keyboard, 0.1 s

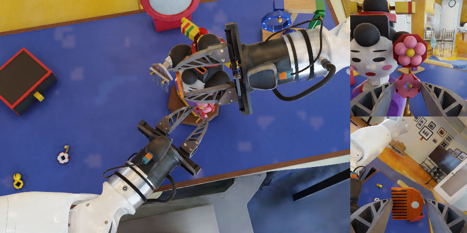R 18 549 259, -97 20 -14, -24 -62 75, 37. L 44 706 254, 66 5 75, 75 0 -66, 29. Camera 1036, 0 94 34, 100 0 0

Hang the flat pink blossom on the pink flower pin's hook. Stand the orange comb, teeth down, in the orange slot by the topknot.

R> x37 L> z13
